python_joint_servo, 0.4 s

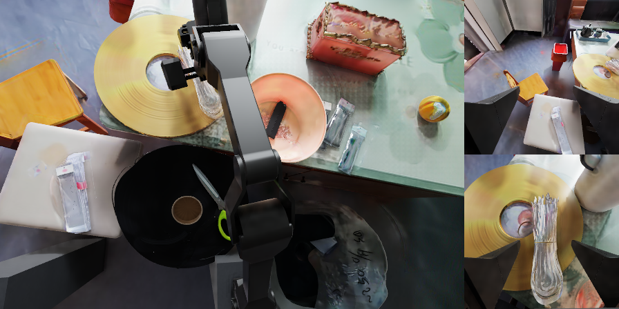R joints 10 133 121 -50 -4 -8, 551 -193 101, 44 16 -88, 34 -94 0, 85. L joints 1 69 74 -44 -1 1, 351 314 288, 78 2 -63, 1 -100 -2, 86. Camera 230 -192 602, 20 -14 -97, -3 -99 14
right.servo_j([0.178, 2.316, 2.107, -0.875, -0.072, -0.147])
right.gripper.move(0.085)
left.servo_j([0.022, 1.204, 1.288, -0.767, -0.010, 0.022])
left.gripper.move(0.086)

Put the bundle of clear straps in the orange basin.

right.servo_j([0.177, 2.321, 2.061, -0.822, -0.073, -0.151])
right.gripper.move(0.086)
